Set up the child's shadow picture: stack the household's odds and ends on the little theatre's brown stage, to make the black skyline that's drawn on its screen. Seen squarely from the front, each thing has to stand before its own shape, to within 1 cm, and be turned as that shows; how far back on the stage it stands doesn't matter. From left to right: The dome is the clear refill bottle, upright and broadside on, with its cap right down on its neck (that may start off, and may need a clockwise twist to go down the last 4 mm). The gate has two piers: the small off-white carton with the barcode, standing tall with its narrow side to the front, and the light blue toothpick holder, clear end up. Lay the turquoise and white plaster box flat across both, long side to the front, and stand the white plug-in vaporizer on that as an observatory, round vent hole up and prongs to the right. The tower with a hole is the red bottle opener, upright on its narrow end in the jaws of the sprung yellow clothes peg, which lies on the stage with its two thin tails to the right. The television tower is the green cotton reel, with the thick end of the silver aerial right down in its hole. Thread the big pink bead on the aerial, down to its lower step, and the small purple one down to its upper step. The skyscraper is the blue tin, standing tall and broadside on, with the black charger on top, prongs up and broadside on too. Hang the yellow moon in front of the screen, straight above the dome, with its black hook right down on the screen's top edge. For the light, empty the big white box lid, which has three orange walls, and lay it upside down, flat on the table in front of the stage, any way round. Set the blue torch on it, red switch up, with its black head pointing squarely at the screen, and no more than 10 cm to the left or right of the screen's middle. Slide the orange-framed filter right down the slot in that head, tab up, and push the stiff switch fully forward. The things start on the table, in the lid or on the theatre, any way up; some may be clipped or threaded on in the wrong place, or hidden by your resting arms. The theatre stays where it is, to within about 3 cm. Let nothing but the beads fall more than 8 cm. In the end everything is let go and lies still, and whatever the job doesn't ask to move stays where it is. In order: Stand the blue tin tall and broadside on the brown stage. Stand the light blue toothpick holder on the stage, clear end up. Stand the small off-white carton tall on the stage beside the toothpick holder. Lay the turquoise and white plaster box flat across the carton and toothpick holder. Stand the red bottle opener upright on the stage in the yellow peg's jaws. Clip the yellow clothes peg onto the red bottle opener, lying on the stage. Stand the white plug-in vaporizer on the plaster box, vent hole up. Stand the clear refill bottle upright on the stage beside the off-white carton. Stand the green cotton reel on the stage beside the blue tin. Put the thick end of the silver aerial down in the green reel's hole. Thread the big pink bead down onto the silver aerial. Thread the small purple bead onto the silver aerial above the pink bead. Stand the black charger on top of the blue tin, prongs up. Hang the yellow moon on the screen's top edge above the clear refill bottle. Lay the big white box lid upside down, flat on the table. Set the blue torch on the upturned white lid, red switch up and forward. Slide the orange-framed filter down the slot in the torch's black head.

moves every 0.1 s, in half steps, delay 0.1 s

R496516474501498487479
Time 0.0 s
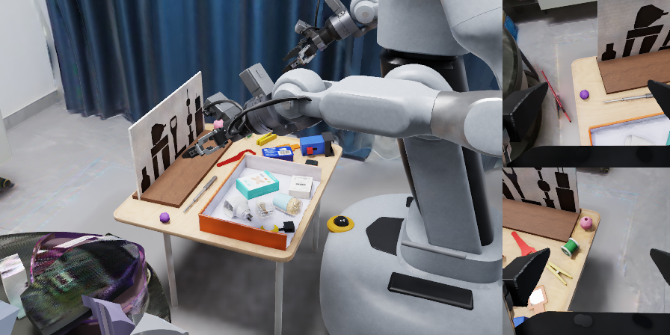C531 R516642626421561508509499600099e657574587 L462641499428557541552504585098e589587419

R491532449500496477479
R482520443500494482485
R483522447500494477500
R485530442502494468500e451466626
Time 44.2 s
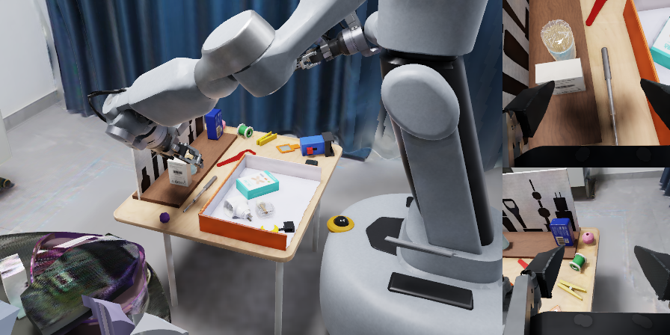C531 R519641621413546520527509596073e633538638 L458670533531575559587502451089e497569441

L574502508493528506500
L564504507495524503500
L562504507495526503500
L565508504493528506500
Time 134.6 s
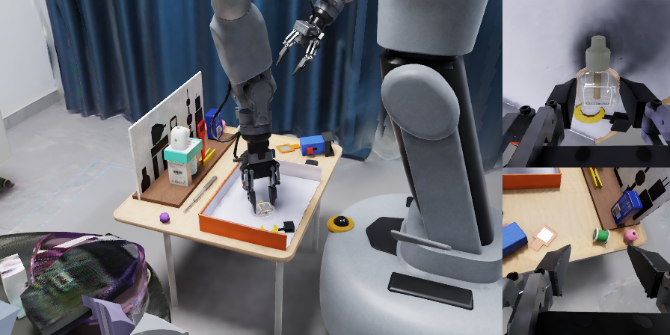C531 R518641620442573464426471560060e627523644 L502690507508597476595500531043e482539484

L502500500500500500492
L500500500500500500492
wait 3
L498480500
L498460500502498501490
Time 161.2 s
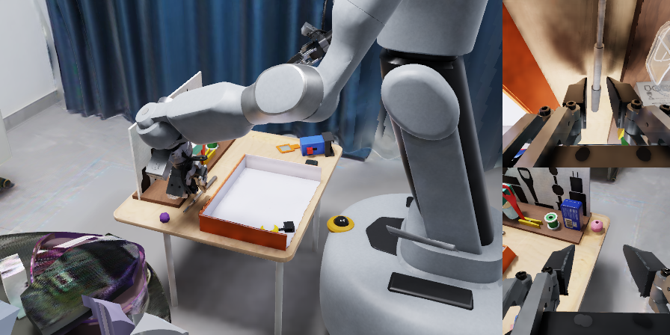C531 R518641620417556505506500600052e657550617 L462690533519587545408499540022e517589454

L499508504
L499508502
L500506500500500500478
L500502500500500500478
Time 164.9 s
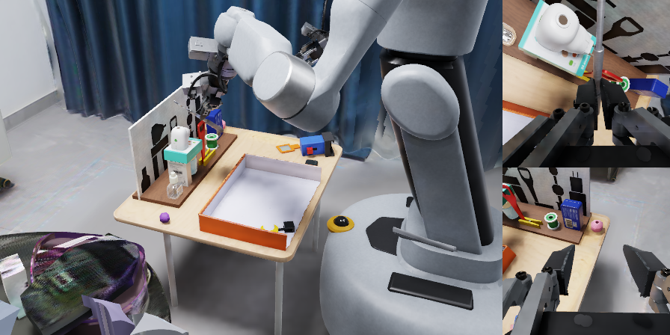C531 R518641620417556505506500600052e657550617 L462649556463585538496457590008e514585441

L507480546499526527493
L505480544497524528493
L505480544497524528493
L508482548497526528493
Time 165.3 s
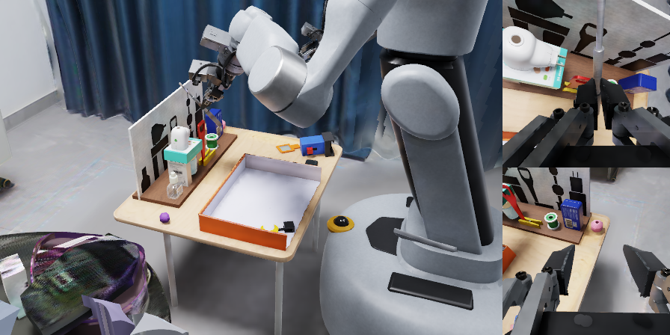C531 R518641620417556505506500600052e657550617 L462645565454577544521461590008e511584444

L508486548497526528493
L506486548496524526493
L503490547496524526493
L502492551497524528493
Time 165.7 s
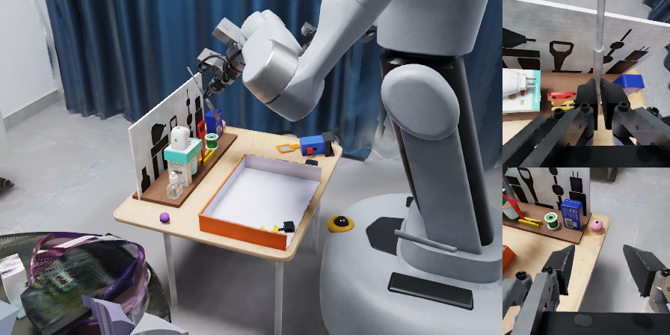C531 R518641620417556505506500600052e657550617 L463642573448570550541469586008e509582447

L504502549495524528493e496502526
L505508552495526528493e499504529
L506526548494524526493
L502538543494522526493
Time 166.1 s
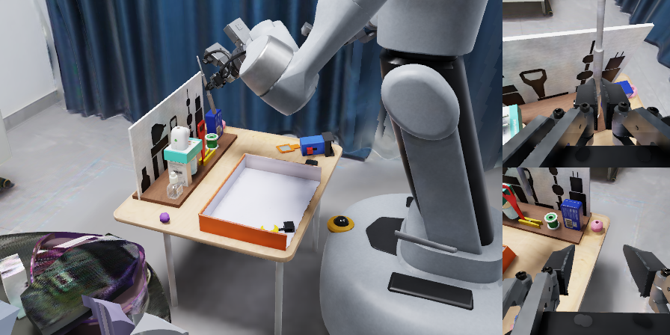C531 R518641620417556505506500600052e657550617 L464642586445558559564484575008e507582453

L500548527496520524493
L497548511497516519493
L496544501496512516493
L499532504497510511493
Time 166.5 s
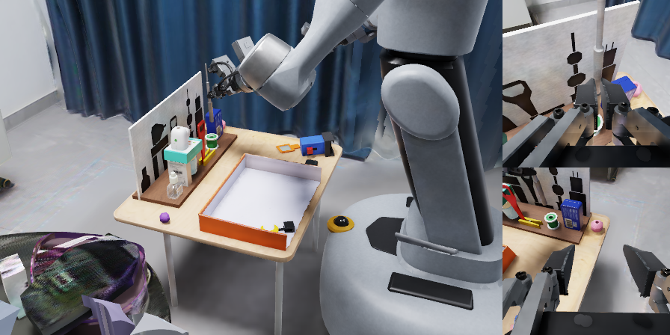C531 R518641620417556505506500600052e657550617 L464649591444552565574496567008e507582457

L501524504499504504493
L499518502
L502516501
L502516501
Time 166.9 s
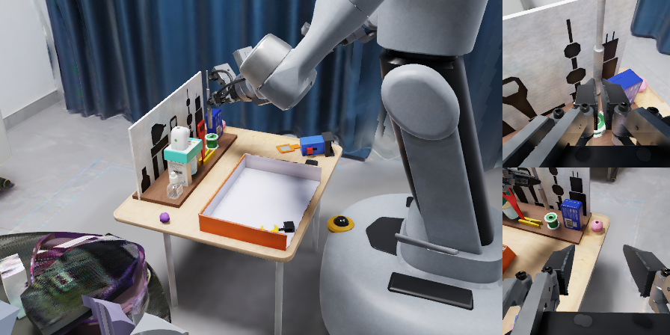C531 R518641620417556505506500600052e657550617 L464655591444550567577500564008e507583458

L502516501
L502514501
L504516501
L504510501
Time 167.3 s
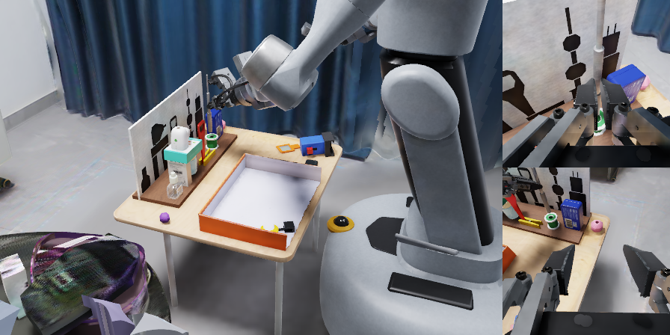C531 R518641620417556505506500600052e657550617 L464658591444550567577500564008e508583459

L505504503
L503500503
L503500503
hold
L503498503
hold
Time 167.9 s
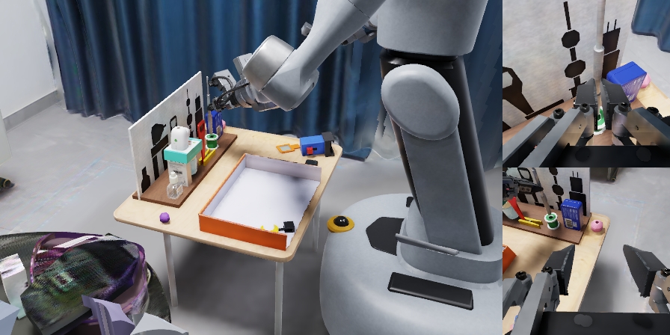C531 R518641620417556505506500600052e657550617 L464659591444550567577500564008e508584460

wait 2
L502506501
L502512501499500502493
L502516500
L501516498
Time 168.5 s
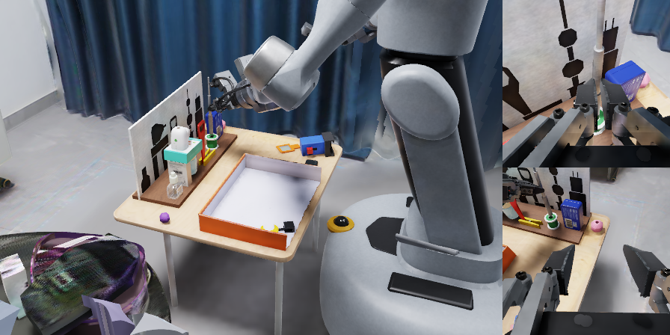C531 R518641620417556505506500600052e657550617 L464660592444549567577501564008e509584461

L499514496
L500512498
L500510498
L500508500
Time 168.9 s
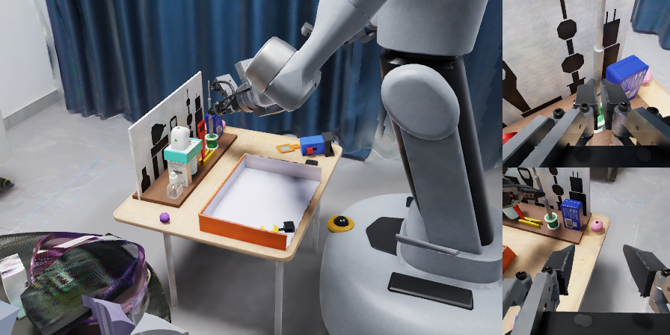C531 R518641620417556505506500600052e657550617 L464662592444549566577501564008e510585461

L500506500
hold
hold
hold
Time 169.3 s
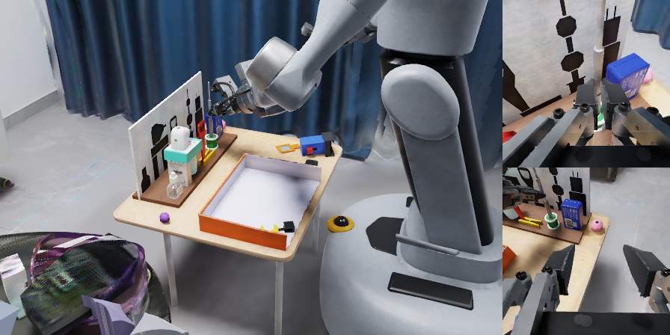C531 R518641620417556505506500600052e657550617 L464663592444550566577501564008e510585462

hold
L500512500500500498493
L500520500
L497522497498500499493
L497520497
L498516499
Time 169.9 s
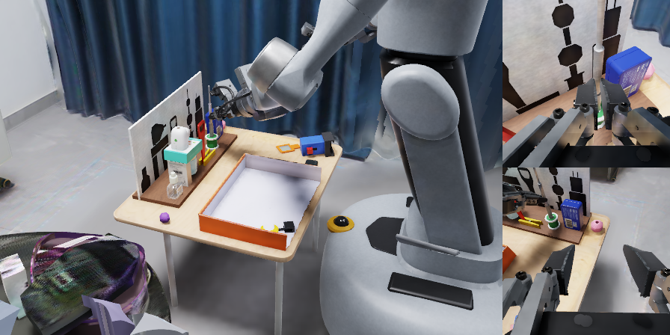C531 R518641620417556505506500600052e657550617 L464666592445550566577501564008e511585463

L500516498
L500516498
L500510498
L500508498
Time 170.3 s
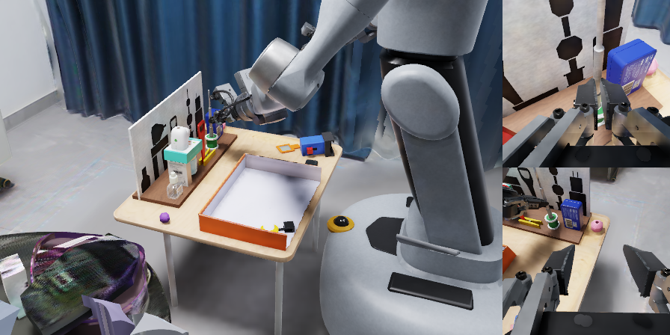C531 R518641620417556505506500600052e657550617 L464669592445551566577501564008e511586464

L500508500
L500506500500500500516
L500502500500500500516
L500500498500500500513
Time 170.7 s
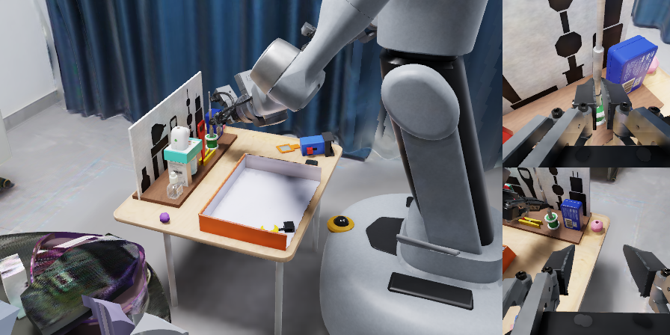C531 R518641620417556505506500600052e657550617 L464670592445551566577501564014e512586465

hold
hold
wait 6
R480522501500500500510 L506494492
R460544504500502502510 L514486482
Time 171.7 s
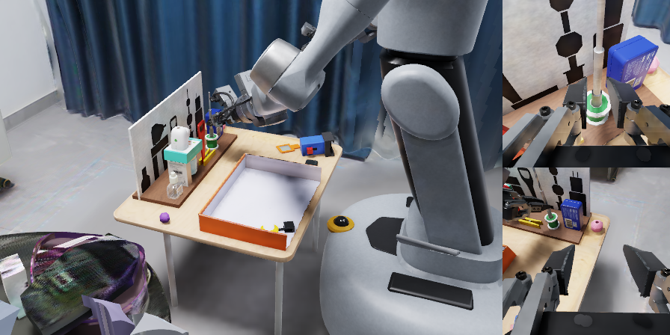C531 R518642620417556505506500600053e657551616 L464670591445551566577501564022e512586464

R451556504499502502506 L519484479
R469540501 L518488489
R468538506500502502500 L514484474
R456548505 L513478451
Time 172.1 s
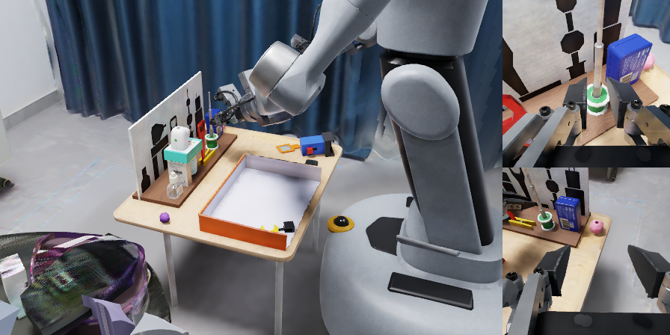C531 R510651621417555506507500600061e650562614 L467667587445550566577501564022e511586458

R451558502499502502500 L512476439498498499500
R466538504 L516480467
R467540502500502502500 L513478468
R455546503 L507480445
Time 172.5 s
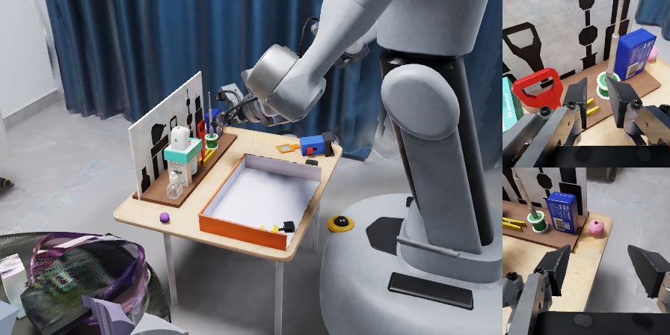C531 R503659622416554506508500600061e644571610 L468664578444551565576502564022e510584449

R451556502499502502500 L501482430e511488429
R466538504 L506486459e514496455
R468540504500502502500 L505484462501498498500
R455546503 L501478446
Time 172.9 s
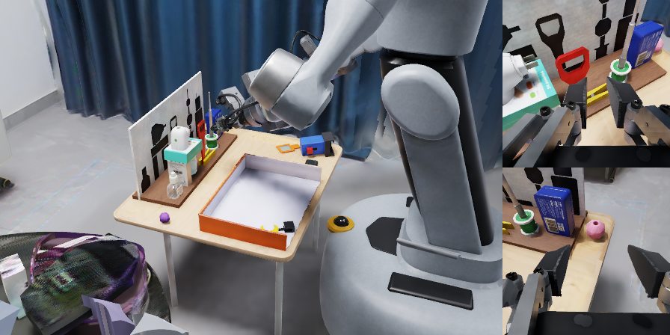C531 R494668623415552508509499600061e633580606 L470661565444552565577501564022e511581436

R449556500499502502500 L497480431500496498500
R466538502 L500484459
R466538504 L501482463
R452544506500502502500 L499480445
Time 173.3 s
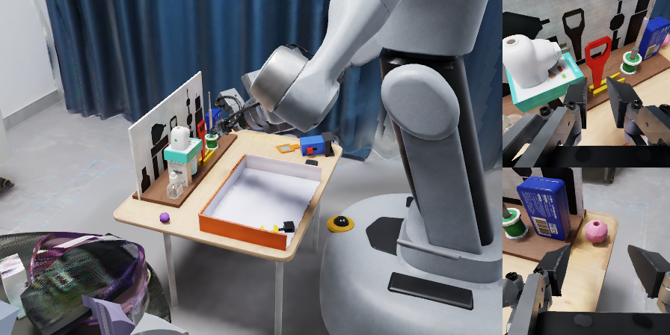C531 R485677624414551508510500600061e622586603 L469658554444553564576501565022e512576426

R441546502e420532468 L494484427498498500500
R465536499 L500484461e515486461
R487516505 L503484462501498498500e517486463
R497504505 L499482445
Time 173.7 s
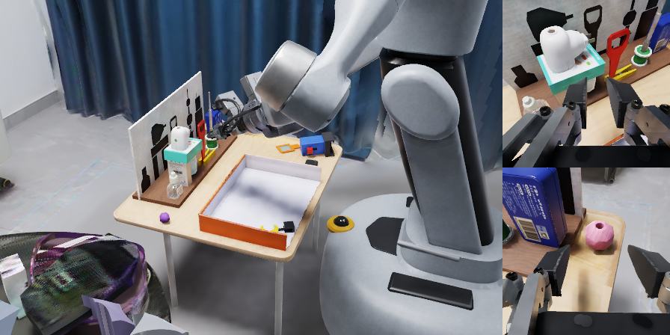C531 R477684625414550509510500599061e612590599 L469655542444553563575501566022e514571416

R497500497 L492482428
R495498495 L498484459
R495498495 L500486459500498498500
R495498495 L499482447
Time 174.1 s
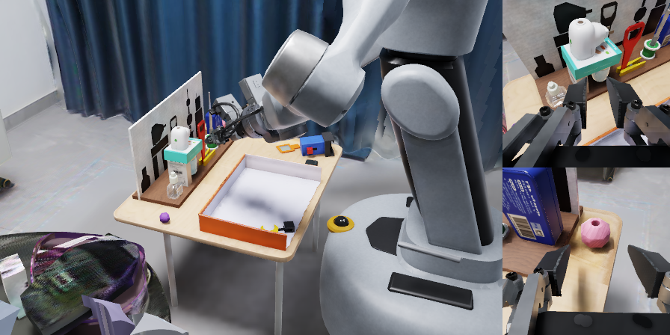C531 R477684625414550509511499599061e611590599 L468652531443554563574501567022e516564407

R495498495 L493482430
R495498495 L498486459
R498498499 L498486457500498500500e519476470
L499482445e523464461
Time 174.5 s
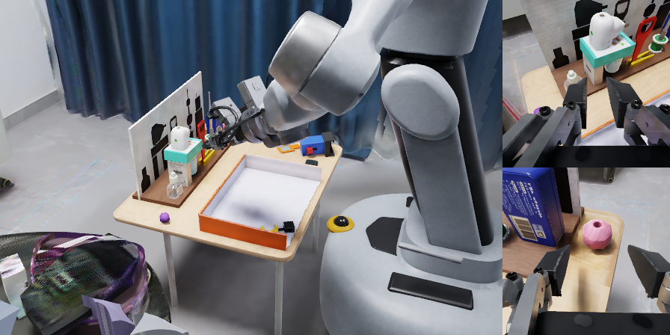C531 R477684625414550509511500599061e611590599 L468649519443554562574501567022e518557399

L494482427498496499500
L496486458
L497484462
L499484445
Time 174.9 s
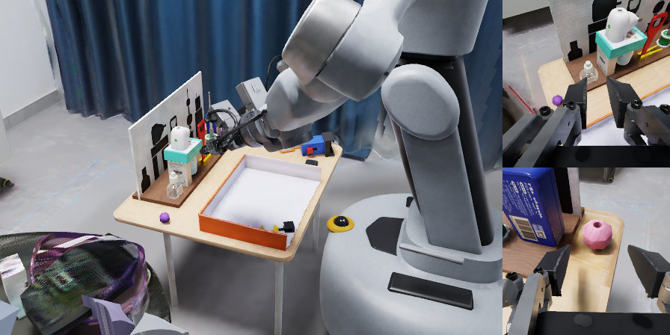C531 R477684625414550509511500599061e611590599 L467646508443555561573501568022e522549392

L493486430
L498488457
L500490465
L500490467500498498500
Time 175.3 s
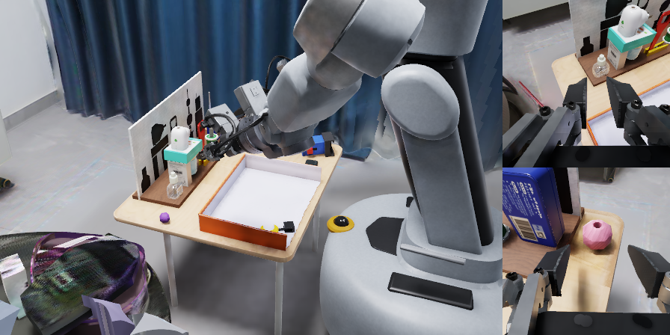C531 R477684625414550509511500599061e611590599 L467643497443555561573501568022e525540387

L497494464
L500492477
L499494480
L500496484
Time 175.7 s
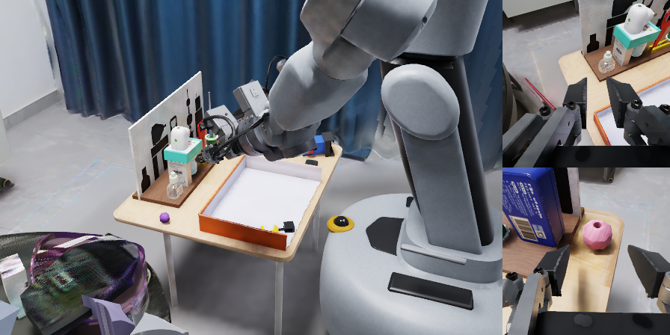C531 R477684625414550509511500599061e611590599 L466642491442556560572501569022e526535385

L500498485
L500498485
L500498485
L500498485
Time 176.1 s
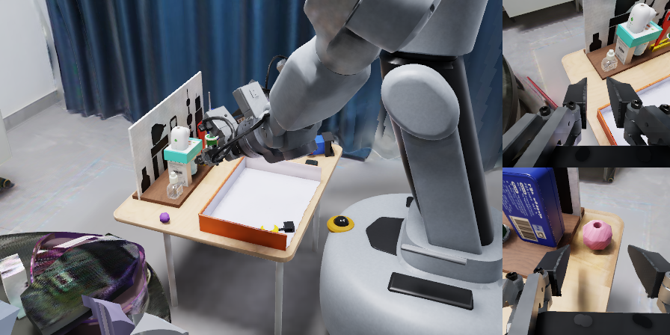C531 R477684625414550509511500599061e611590599 L466641487442556560572501569022e527532384

L500500490
L499500496
hold
hold
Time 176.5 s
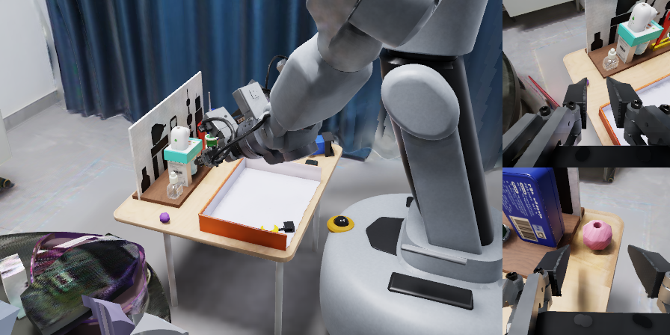C531 R477684625414550509511500599061e610590599 L466641486442556560572501569022e527531383

hold
R484508502
R472516503500496500500
R469516500
R482516502501498498500
R485516500
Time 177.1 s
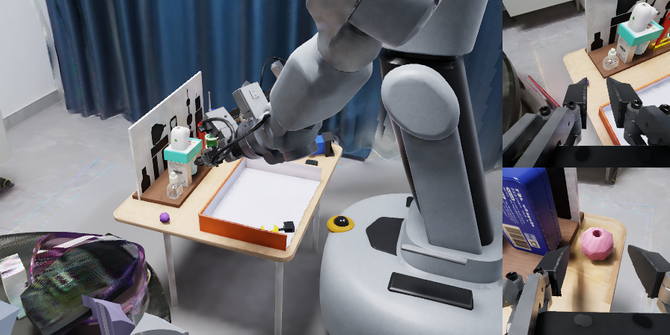C531 R472686626413549508509500600061e604591598 L466641486442556560572500569022e527531383

R485514500
R487512497
R489510499
R489510497
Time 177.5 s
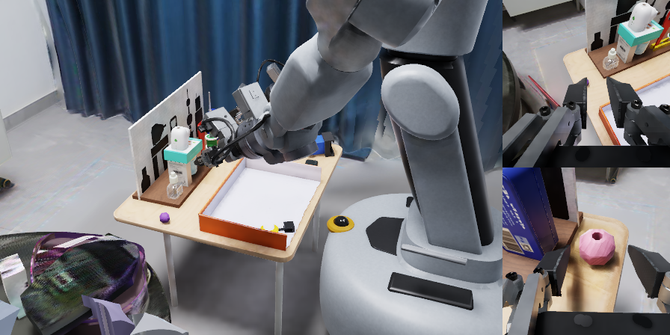C531 R469688626414550508508499600061e600591598 L466641486442556560572500569022e527531383

R489510499
R491508496
R493508498
R497504497500498500492
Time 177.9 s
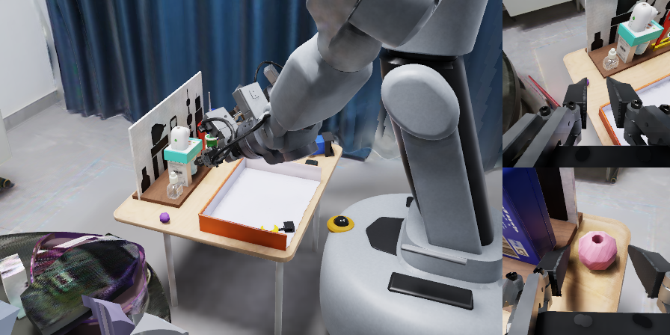C531 R467689626414550508509499600061e597591597 L466641486442556560572500569022e527531383

R499504496500498500492
R501504498500500500484
R500502498500500500484
R499502496500500500484
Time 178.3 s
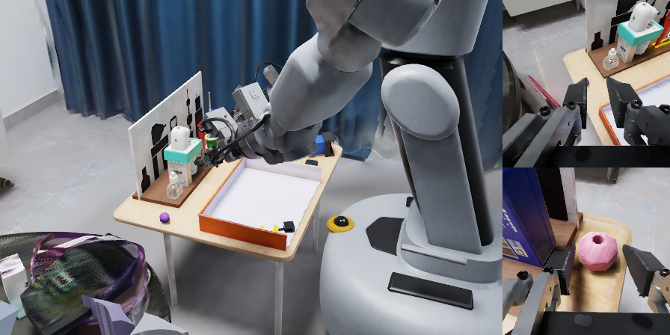C531 R467689626413549507508499600047e596591597 L466641486442556560572500569022e527531383

R501502496500500500484
R501502498500500500484
R501504498500500500484
R501504498500500498492
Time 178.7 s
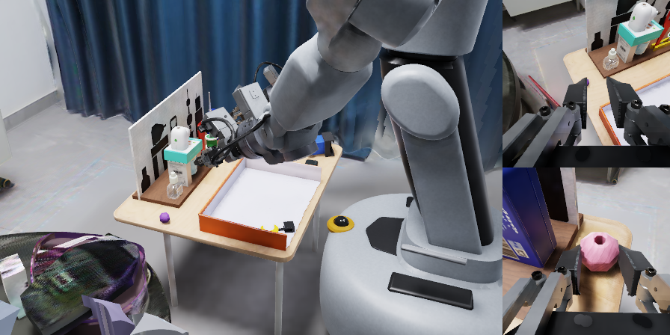C531 R467689626413549507508499600036e596591597 L466641486442556560572500569022e527531383

R501504498500500498492
R501504498500500500492
hold
R501504498
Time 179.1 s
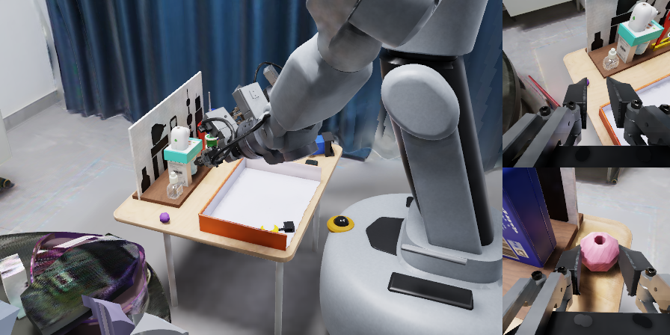C531 R467689626413549507508499600036e596591597 L466641486442556560572500569022e527531383

R499504496
R499504496
R501504496
R501504496
R501502496
R501502496
R501504498
R504504499
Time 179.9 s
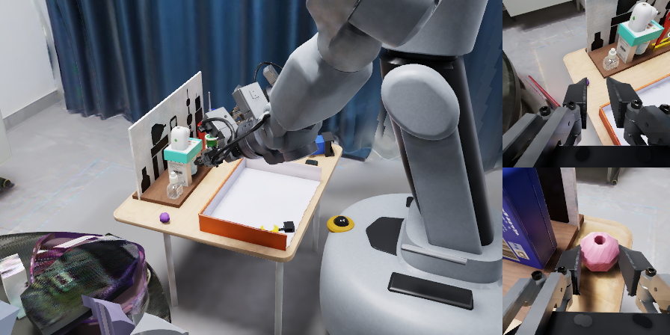C531 R466689626413549507508499600036e597591597 L466641486442556560572500569022e527531383

R503504497
R501504498
R501504498
R501504498
R501504498
R501504498
R501482498
R501462496
R500424498
R499400494
R493382481
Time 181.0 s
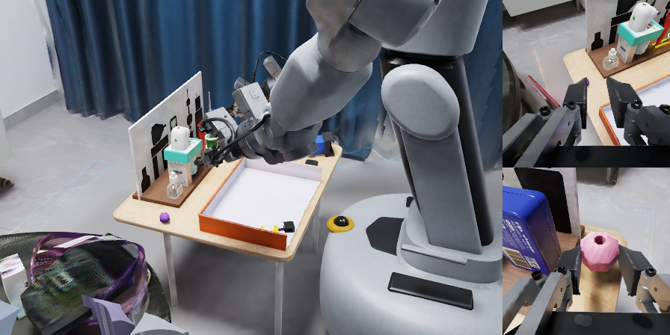C531 R468680626414551508508499600036e604590600 L466641486442556560572501569022e527531383

R491378471499502504490
R489382457
R491386449
R490394436500500502490
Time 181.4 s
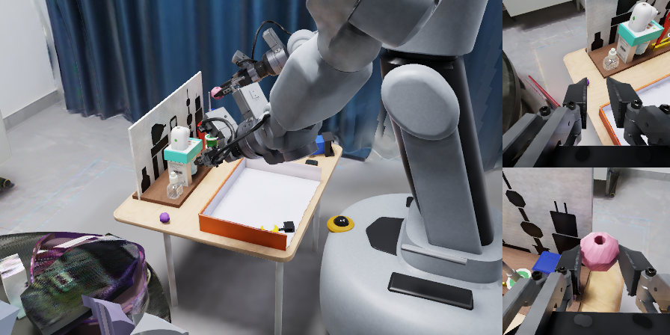C531 R466658620414550509510500600036e615588603 L466641486442556560572500569022e527531383

R490400426e523508476
R488410412501500504490e514516466
R487416406499502504490
R489450416
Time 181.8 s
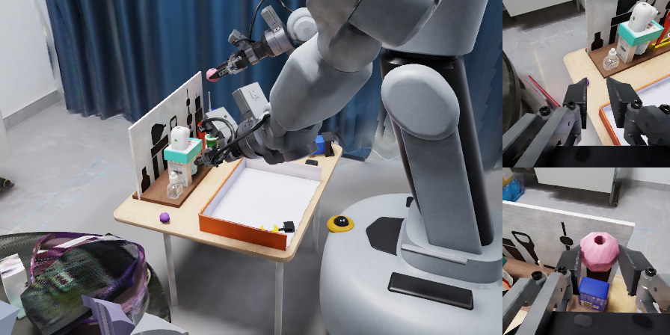C531 R465639606414550510511499599036e619589599 L466641486442556560572501569022e527531383

R491478432
R498500451
R498500459
R499500471
